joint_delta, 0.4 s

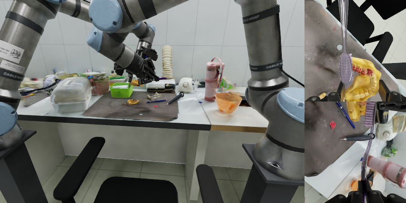R joints 1 -111 -90 -116 58 42, 269 -76 188, 53 -61 -58, 63 -17 76, 8. L joints -125 -123 -72 -108 82 -255, 351 43 140, -52 19 -83, -54 68 49, 56. Camera -430 -129 377, 91 9 -40, 10 -99 0

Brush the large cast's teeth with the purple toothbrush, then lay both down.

R508487527481497502492 L500500500500500500460
